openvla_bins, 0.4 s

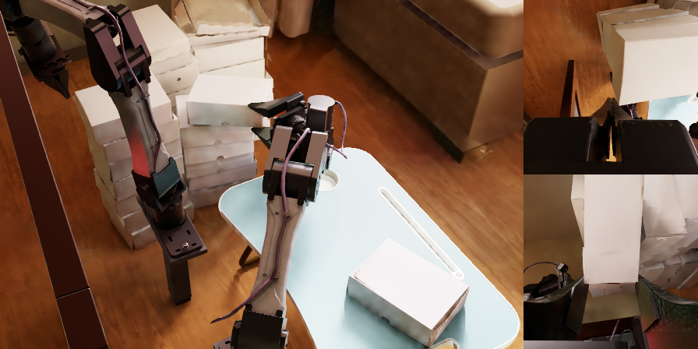R -11 -132 1559, -60 -45 66, 8 79 61, 60. L -420 -177 1438, 10 51 85, 87 -47 17, 0. Camera 1341, 0 -72 -69

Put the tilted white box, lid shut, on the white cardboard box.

128 134 133 129 127 127 166 128 128 128 128 128 128 0
